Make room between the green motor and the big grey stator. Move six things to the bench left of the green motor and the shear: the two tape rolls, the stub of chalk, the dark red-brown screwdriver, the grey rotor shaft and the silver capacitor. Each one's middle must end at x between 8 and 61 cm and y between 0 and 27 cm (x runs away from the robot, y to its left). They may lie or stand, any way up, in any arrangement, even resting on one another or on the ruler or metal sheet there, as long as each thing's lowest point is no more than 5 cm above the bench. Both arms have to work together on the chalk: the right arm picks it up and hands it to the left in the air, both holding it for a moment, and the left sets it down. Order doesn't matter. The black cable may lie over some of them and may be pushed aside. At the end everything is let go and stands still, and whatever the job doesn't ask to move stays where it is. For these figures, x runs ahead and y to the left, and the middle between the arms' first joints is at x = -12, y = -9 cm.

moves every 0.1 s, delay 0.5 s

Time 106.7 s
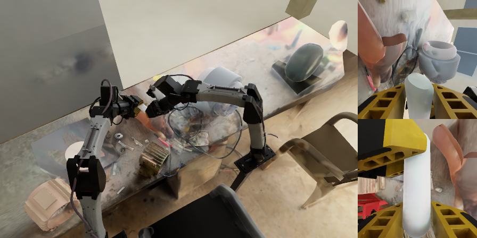C555 R468704403429571499554555564030 L455705415562555556537416540031

hold
hold
hold
R500500500500500500523
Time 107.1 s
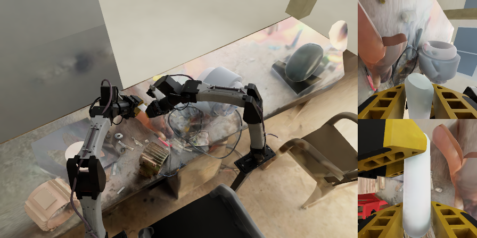C555 R468704403429571499554555564030 L455705415562555556537416540031

R500500500500500500523
R500500500500500500515
hold
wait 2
R509491501
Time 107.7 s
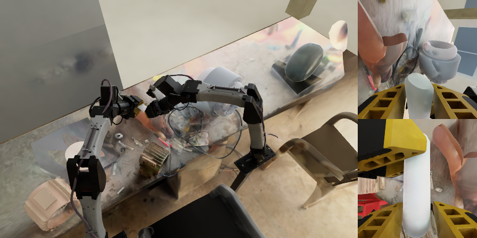C555 R468704403429571499554555564044 L455705415562555556537417541031

R519481502
R523478524504503499500 L488501494500500504490
R523472545509506500500 L477504487499500508490
R515478569513509500500 L456506473497501515490
R511490590517513498500 L440506460496503522490
R510507599518514494500 L427498451498505525490
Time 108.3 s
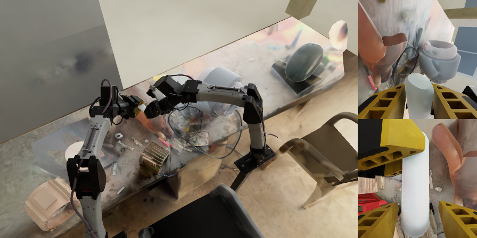C555 R469704402431572499555554564052 L455705415563555555537417540031

R510526588516512488500 L428489447501507526490
R514532582514510486500 L438486441500511525490
R518526583514510487500 L444489436498514524490
R524522583514510488500 L451497432495517523490
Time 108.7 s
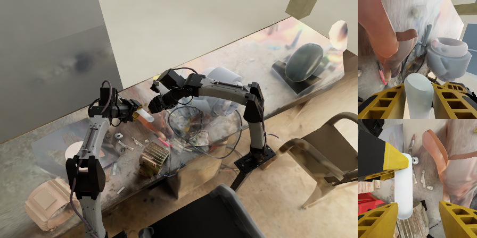C555 R474700413433574505558550564053 L451710409560564548544423546031

R527522581514509488500 L455503429494518522490
R532529573512509485495 L462516429491519522490
R534535567510509483495 L468527429489520523490
R536541557508509482500 L477543434487520523490
